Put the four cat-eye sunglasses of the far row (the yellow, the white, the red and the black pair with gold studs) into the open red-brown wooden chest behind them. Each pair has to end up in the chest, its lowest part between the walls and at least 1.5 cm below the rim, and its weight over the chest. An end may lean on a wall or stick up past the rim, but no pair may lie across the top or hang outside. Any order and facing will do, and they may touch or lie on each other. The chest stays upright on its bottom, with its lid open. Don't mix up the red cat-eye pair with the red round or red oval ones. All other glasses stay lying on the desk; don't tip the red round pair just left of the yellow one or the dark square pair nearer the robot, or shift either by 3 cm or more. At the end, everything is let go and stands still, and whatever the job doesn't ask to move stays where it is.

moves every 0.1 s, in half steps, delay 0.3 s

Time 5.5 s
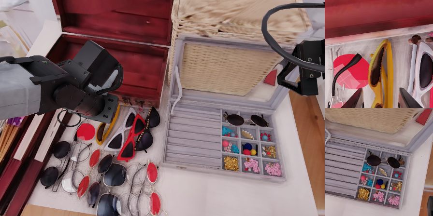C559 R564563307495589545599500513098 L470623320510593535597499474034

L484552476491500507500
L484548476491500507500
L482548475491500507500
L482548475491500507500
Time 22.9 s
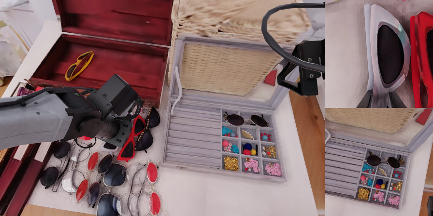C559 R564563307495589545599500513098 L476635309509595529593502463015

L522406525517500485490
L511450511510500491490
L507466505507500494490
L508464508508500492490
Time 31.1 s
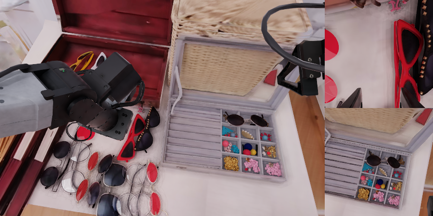C559 R564563307495589545599500513098 L478620307509596528595500468036

L506472485510494498500
L507472488510494498500
L503472493510494498500
L501472498510494498500
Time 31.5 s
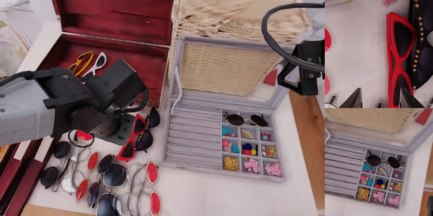C559 R564563307495589545599500513098 L480620304509596528595500468036

L498472499510494498500
L499472502510494498500
L499472502510496498500
L500472500510496498500
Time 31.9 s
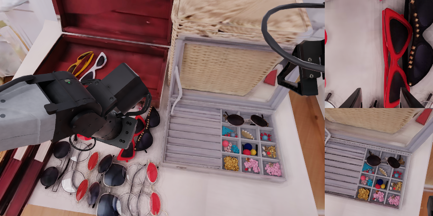C559 R564563307495589545599500513098 L481620303509596528595500469036

L500476500507496499500
L497486501
L497496501
hold
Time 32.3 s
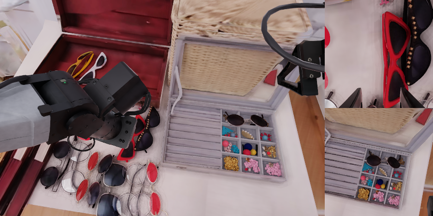C559 R564563307495589545599500513098 L481617303510595531595500470036

hold
hold
hold
hold
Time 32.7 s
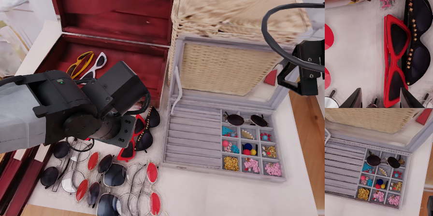C559 R564563307495589545599500513098 L481616303509594532596500471036

L510512487500506500516
L518526473501508498516
L523542462500512500508
L516550457499512502500
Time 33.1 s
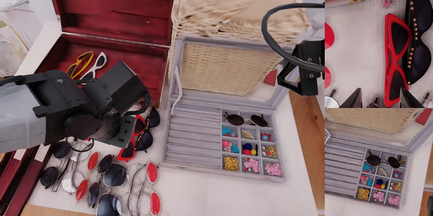C559 R564563307495589545599500513098 L481616303509594532596501471041

L511554470499508502500
L502556481
L498548490
L492550492
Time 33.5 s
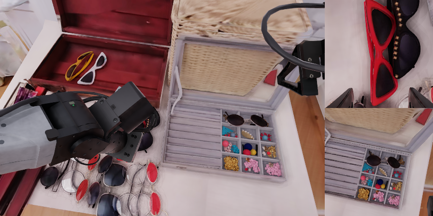C559 R564563307495589545599500513098 L485622297512594532593500465052

L493552495498498506500
L492554494495498507500
L490554493495500507500
L492552494495500507500
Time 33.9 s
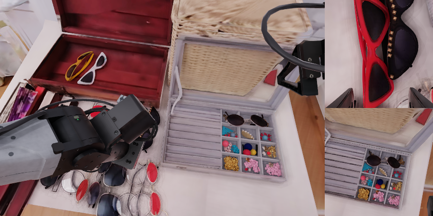C559 R564563307495589545599500513098 L486625296514593534593499464052

L492548494495500507500
L490548493494500508500
L490548493495500507500
L490544493495500507500
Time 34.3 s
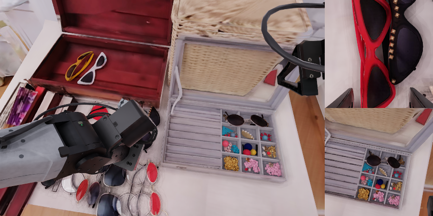C559 R564563307495589545599500513098 L486629296515593534593498464052

L490540493495500507500
L490534493495500507500
L492532494495500507500
L492532494495500507500
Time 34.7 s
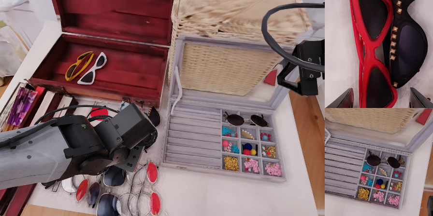C559 R564563307495589545599500513098 L486631296514593534593499464052

L492532494495500507500
L492526494496500505500
L495514496
L498504499
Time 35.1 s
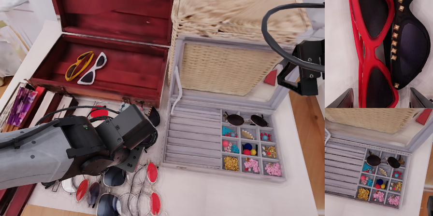C559 R564563307495589545599500513098 L486633296513594533593499464052

hold
hold
L500502500500500500492
L500502500500500500492
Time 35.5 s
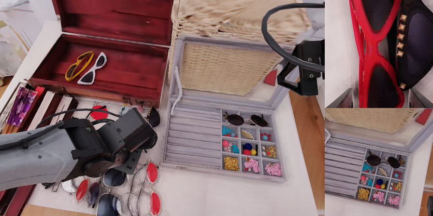C559 R564563307495589545599500513098 L485635295512594532593501464052

L500502500500500500484
L500500500500500500484
L500500500500500500484
L500500500500500500484
L500500500500500500484
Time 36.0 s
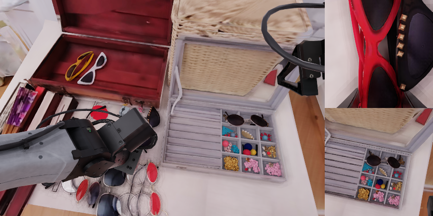C559 R564563307495589545599500513098 L485636295512594532593500464036

L500500500500500500492
L500500500500500500492
L491494507500500500492
L479488513
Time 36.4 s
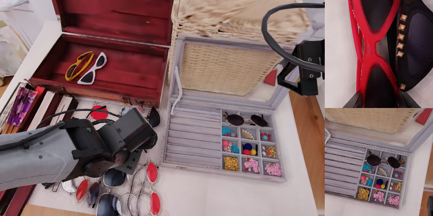C559 R564563307495589545599500513098 L485636295512594532593500464032

L483446510
L485406509
L501366513504502495490
L527336529511504485490
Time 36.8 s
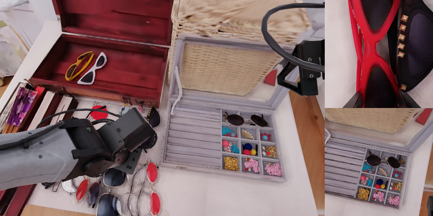C559 R564563307495589545599500513098 L484636295511594531593501464032

L529368530514504482490
L524412525511504483490
L512450514507502490490
L508460512506502492490
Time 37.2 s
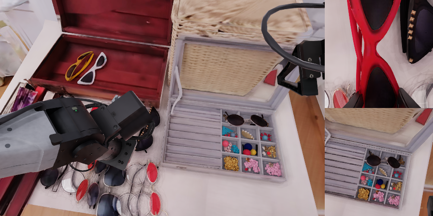C559 R564563307495589545599500513098 L481622294506596528593505465032

L512460514506502492490
L512460514506502492490
L511464511506502492490
L507474505505502493490
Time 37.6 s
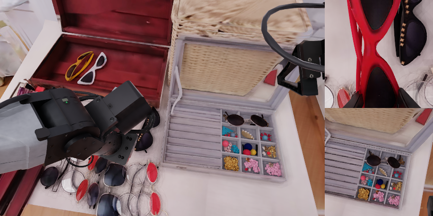C559 R564563307495589545599500513098 L481619295508595529593503465032

L504484502
L504494502
hold
hold
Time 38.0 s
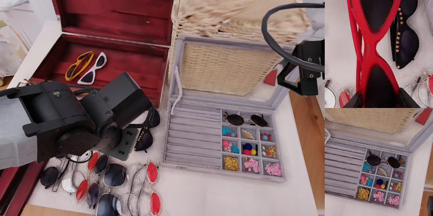C559 R564563307495589545599500513098 L483614297511594532593501464032

hold
L491500527
L482500553
L473504573
L474516576497504503490
L476526572493506506490
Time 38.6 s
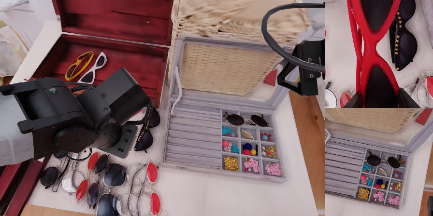C559 R564563307495589545599500513098 L482613299512594532594500465032

L478528571493508506490
L481526570496508505490
L479526569494508504490
L477528569494508504490
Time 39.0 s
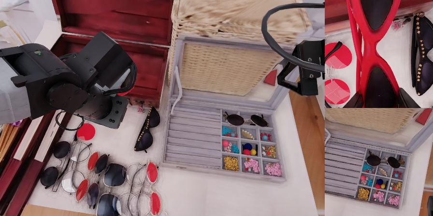C559 R564563307495589545599500513098 L477611313512593534594500467032

L477528570494508504490
L477530569493508506490
L479530569491506505490
L478532571492506503490
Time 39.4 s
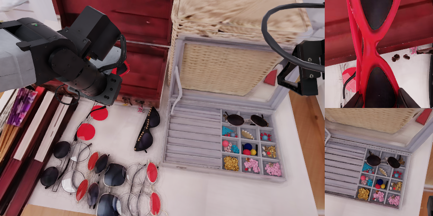C559 R564563307495589545599500513098 L472610326513593535594500466032

L478532571493506501490
L479544569493506501490
L483554567492506503490
L489578547492506503490
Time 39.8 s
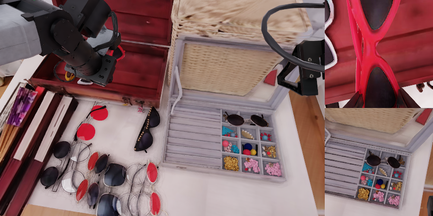C559 R564563307495589545599500513098 L468610340512593534594500466032

L495590528492506503490
L499584513492506503490
L501584498490504502490
L498586490488502503490
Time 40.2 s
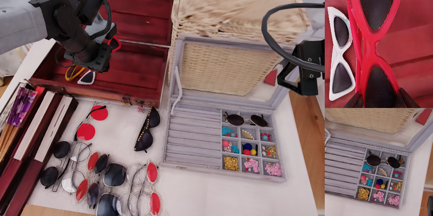C559 R564563307495589545599500513098 L464614351513593535594500465032

L494592482485502505490
L493592480485502505490
L496588479485502505490
L496582479485500505490
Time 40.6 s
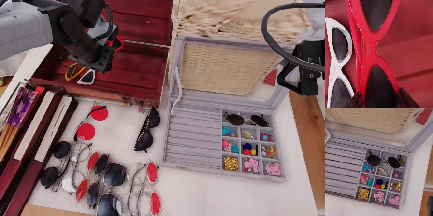C559 R564563307495589545599500513098 L465618354514592538593501464032

L495578481485500505490
L494578478485500505490
L494580478485500505490
L494578478485500505490
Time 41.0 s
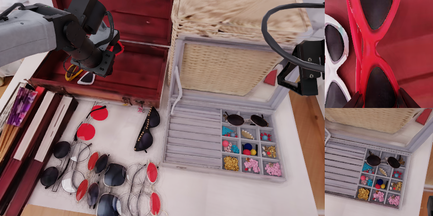C559 R564563307495589545599500513098 L464621354514592537593501463032

L494572478485500505490
L494566478485500505490
L496564479485500505490
L496562479485500505490
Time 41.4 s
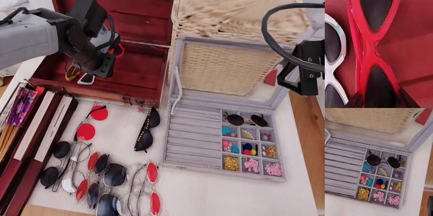C559 R564563307495589545599500513098 L464624354514592537593501463032

L495562481486500503490
L495552481488500503490
L498530488493500501490
L499508497
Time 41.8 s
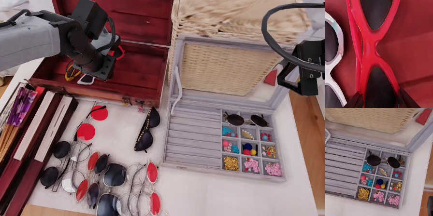C559 R564563307495589545599500513098 L464626354514592536593501463032

hold
hold
L501496498500500500532
L499492497502500501532
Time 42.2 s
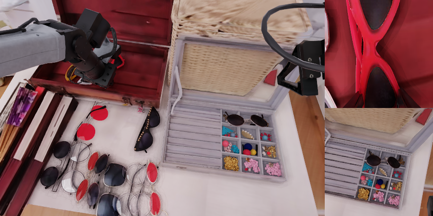C559 R564563307495589545599500513098 L464632351512594531593500463032

L494456484500500500519
L491422466
L495396455
L505380452505502498500
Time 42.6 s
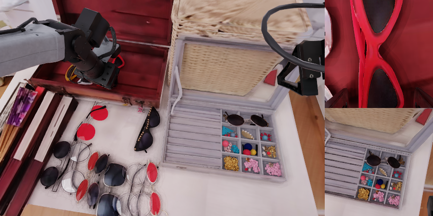C559 R564563307495589545599500513098 L463632352512594531593500463062

L521400450510500498500
L537422444510496498500
L550448434505494498500
L550464434504492500500
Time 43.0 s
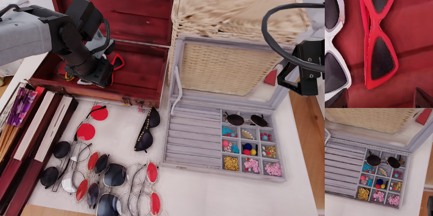C559 R564563307495589545599500513098 L461622346511595528593500464062

L544472436506490501500
L543470440508488501500
L545466445509486499500
L546464448512486498500
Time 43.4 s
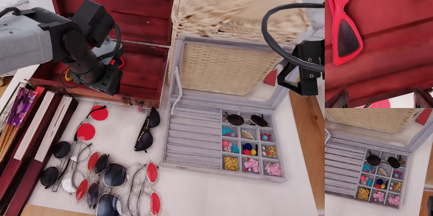C559 R564563307495589545599500513098 L469618337513595528593498462062

L544466447512486498500
L545468445512486498500
L543468451512486498500
L535468458512486498500
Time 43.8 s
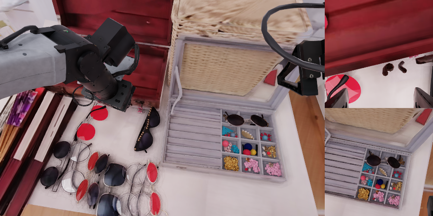C559 R564563307495589545599500513098 L477619326511596527593499464062

L527468468512486498500
L513466484512488498500
L510464487510490498500
L510464487510492498500
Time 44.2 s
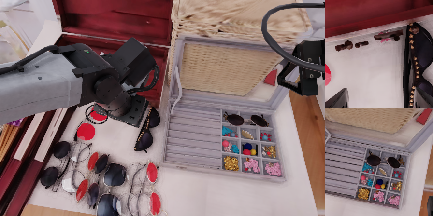C559 R564563307495589545599500513098 L485620316510596527594500467062

L511466483510494498500
L511466483509494499500
L509466484509494499500
L508466486509494499500
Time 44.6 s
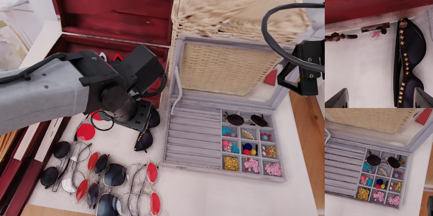C559 R564563307495589545599500513098 L488620313509596528595500470062

L507466488510494498500
L507466490510496498500
L502466494509496499500
L499466497509496499500
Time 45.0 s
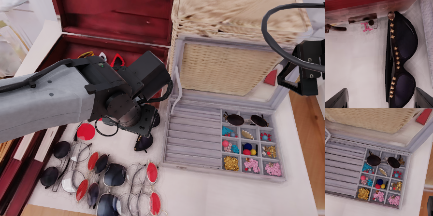C559 R564563307495589545599500513098 L490620310509596528596500471062

L498466499511496500500
L498466499511496500500
L498466499509498499500
L498466499509498499500
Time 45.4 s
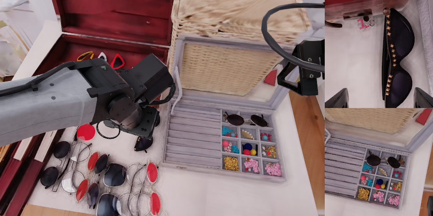C559 R564563307495589545599500513098 L491620309508596528596500472062

L499470502510498498500
L501478503507498499500
L499490502
hold
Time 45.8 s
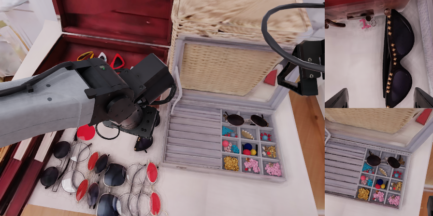C559 R564563307495589545599500513098 L491618309508595530596501472062

hold
hold
hold
L516522509
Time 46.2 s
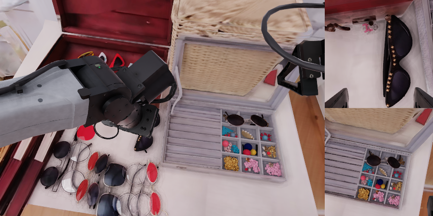C559 R564563307495589545599500513098 L491616309508594533596501473062

L531542520
L539562525
L537574526
L528564521
L522550516
L519542512
